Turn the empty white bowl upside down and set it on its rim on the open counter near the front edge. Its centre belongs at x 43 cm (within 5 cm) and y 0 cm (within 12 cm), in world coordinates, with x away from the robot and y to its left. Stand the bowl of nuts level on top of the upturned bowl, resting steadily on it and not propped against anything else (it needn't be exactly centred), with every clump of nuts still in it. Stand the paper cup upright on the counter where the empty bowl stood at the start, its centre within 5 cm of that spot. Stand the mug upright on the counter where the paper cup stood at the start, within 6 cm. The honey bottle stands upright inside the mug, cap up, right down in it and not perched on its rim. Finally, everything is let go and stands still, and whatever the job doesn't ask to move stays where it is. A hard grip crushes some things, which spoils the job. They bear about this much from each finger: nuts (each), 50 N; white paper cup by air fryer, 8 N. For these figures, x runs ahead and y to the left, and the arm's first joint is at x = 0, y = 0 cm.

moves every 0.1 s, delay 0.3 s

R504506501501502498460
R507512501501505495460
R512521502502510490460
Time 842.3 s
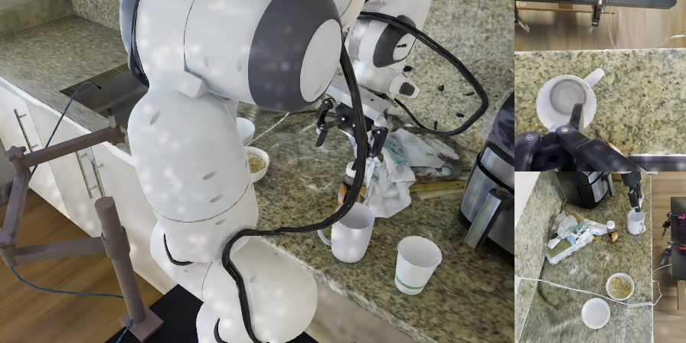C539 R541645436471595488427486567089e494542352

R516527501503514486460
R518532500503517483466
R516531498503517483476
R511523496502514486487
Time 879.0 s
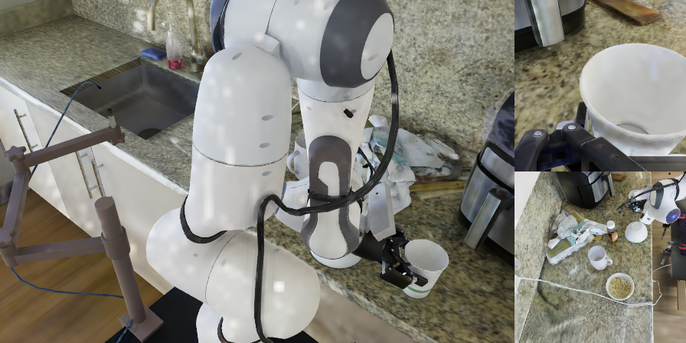C539 R591691403589545487485500401082e512550377

R499498500
R498498500
R498498500
R498493500
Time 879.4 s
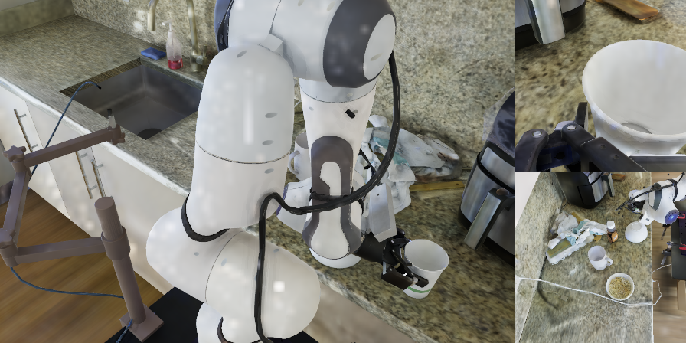C539 R592692403589544487485500401083e513551378

R498489500
R498480500
R497472500
R491460506500498500500
R484451511499496500500
R478449516499495500500
R473449519499494500500
R471454520499493500500
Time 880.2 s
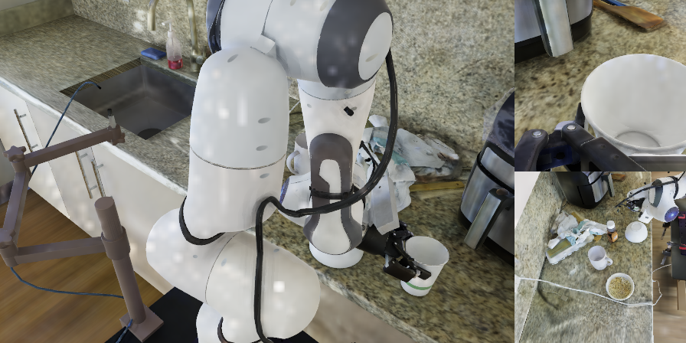C539 R593688405589544488486501401083e511549375

R470457520498493500500
R471461520498493500500
R472464519498494500500
R473466519498494500500
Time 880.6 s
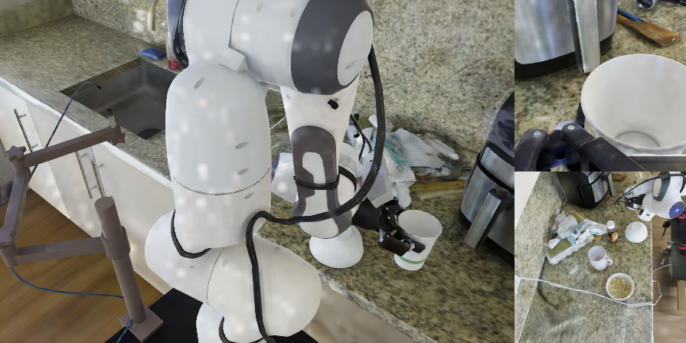C539 R587674414590544495493502400083e502544362

R474468519498493500500
R480477511498495500500
R486485502498498500500
R491492495
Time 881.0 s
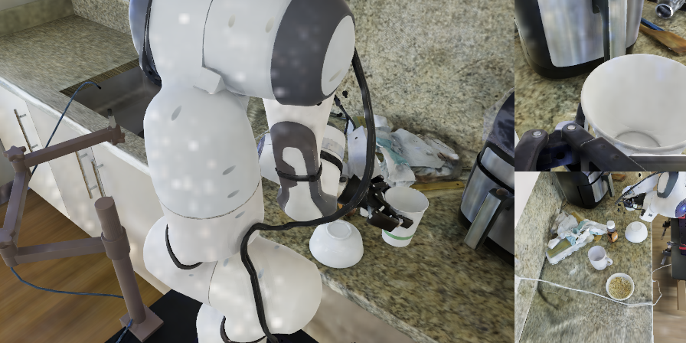C539 R581666421590544501500503400083e496543354

R494496493497501500500
R495497493497501500500
R495496494
R496496495
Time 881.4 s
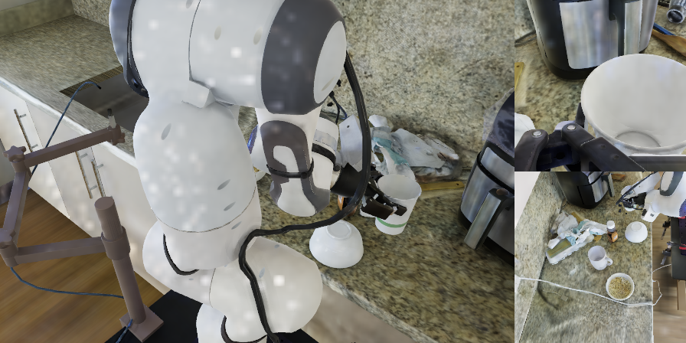C539 R578661426590544505504503400083e493542349

R498495496
R500496496
R501497497
R502498497
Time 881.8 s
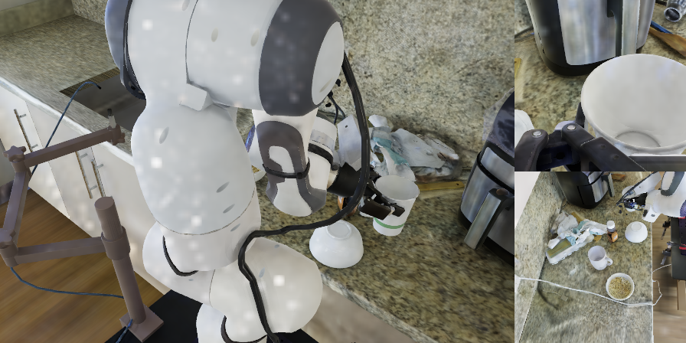C539 R576661425589545504504501400083e493542348

R502500499
hold
hold
hold
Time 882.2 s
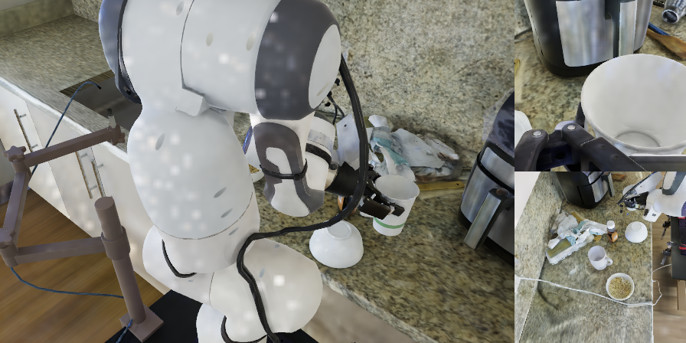C539 R576660424589545504504501400083e492542347

hold
hold
hold
hold
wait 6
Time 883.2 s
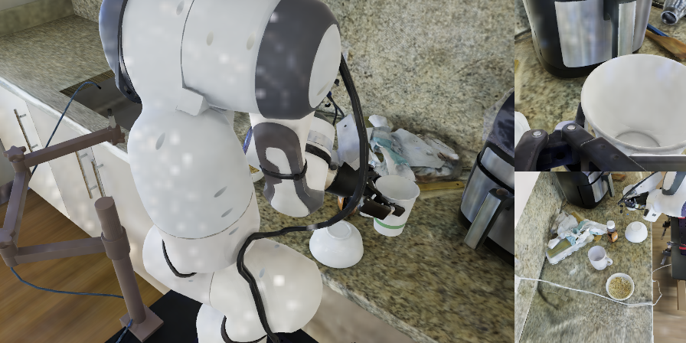C539 R576660424590544503504500400083e492542347

R501499502
hold
hold
hold
hold
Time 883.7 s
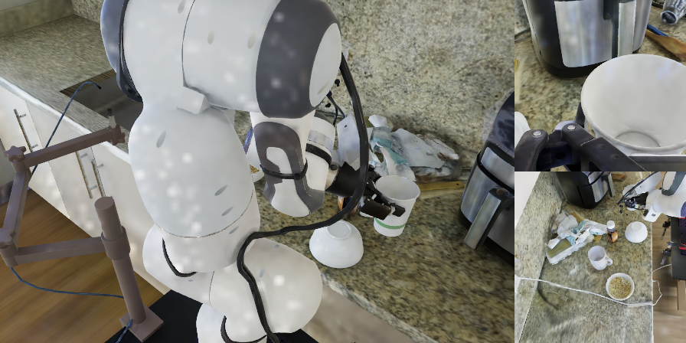C539 R576660424590544503504500400083e492542347

hold
R493492509500497500500
R486485518500495500500
R479478527500492500500
R474472531500490501500
R470470533499489501500
R469470534499489501500
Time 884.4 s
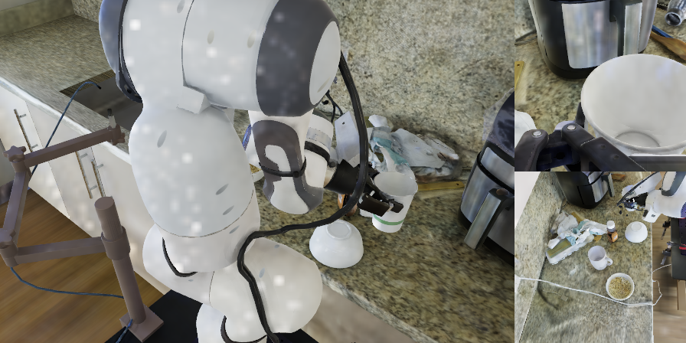C539 R575659427590544505505501400083e492542347

R468472534499488501500
R467474535499488502500
R467477535499488502500
R467478536499487502500
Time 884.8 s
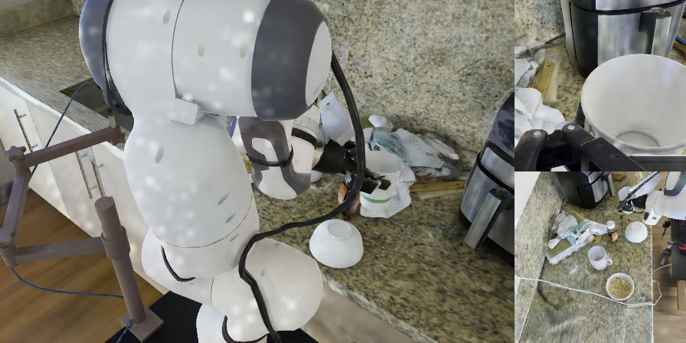C539 R568651437590543513514501401083e489543344

R466480537499487502500
R466482537499487502500
R465484538498487501500
R465487539498487501500
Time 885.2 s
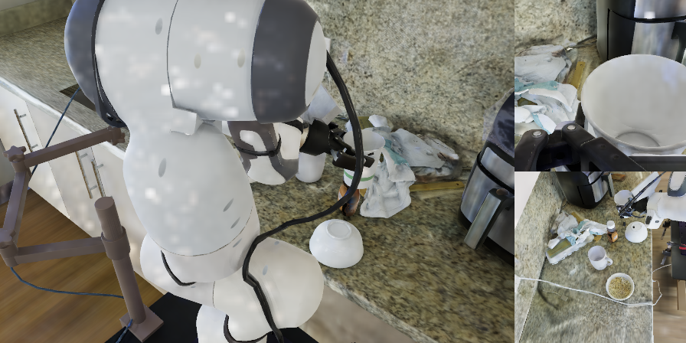C539 R561646446588543521523501403083e488543342

R465490539498487501500
R465494540498487502500
R466497541498487502500
R466498542497487501500
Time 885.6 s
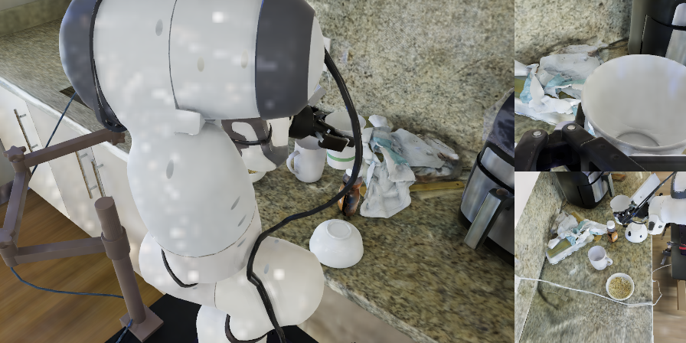C539 R552640457585542532534502406083e487543342

R466500544497487501500
R466501545498486500500
R466501545498486500500
R467503545498486500500
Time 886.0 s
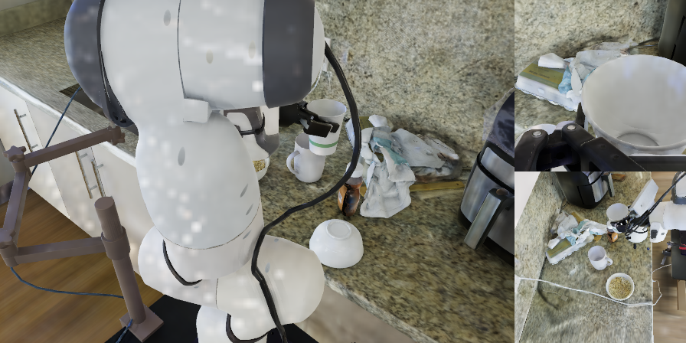C539 R541638470580543542545502411083e488543346

R467504546498486500500
R467504546498486500500
R466507546499486500500
R466509546499486500500
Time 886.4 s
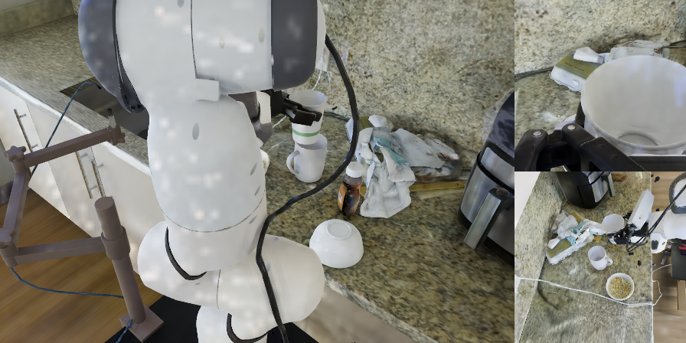C539 R532638481575544550555502416083e489543353

R466510545499486500500
R467513545499486500500
R467515545500487500500
R467516544500487500500
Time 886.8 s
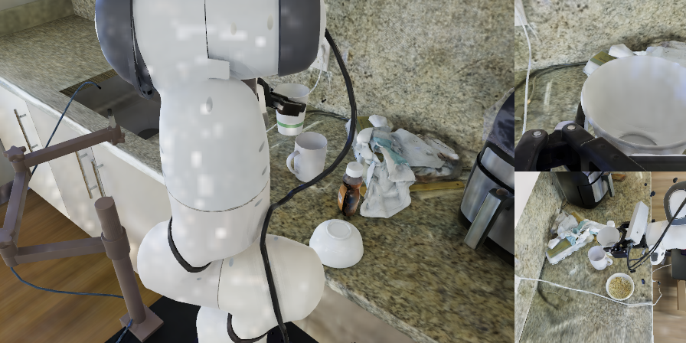C539 R523640493569544558564501423083e490543361

R467519544500487500500
R467521544500487501500
R468522543500487501500
R468523542500487501500
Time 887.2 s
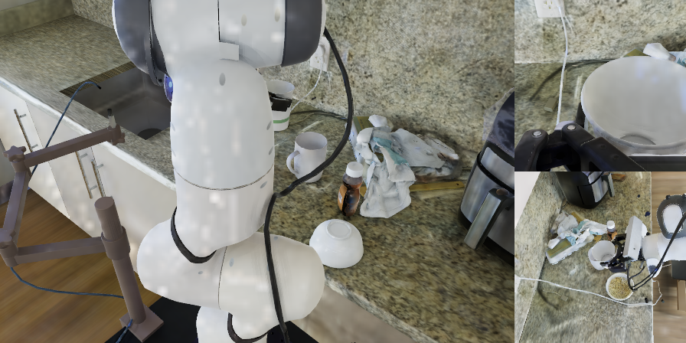C539 R514644504562544565572500431083e491545371

R468524542500487500500
R468525541500487500500
R469527541500487500500
R469528540500488500500
